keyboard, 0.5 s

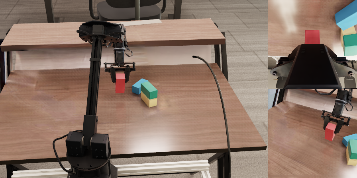R -45 535 859, 3 81 -59, 99 5 11, 29. Camera 607, 0 55 83, 100 0 0

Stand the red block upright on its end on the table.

> f11 s10 k8 e2 l2 x29
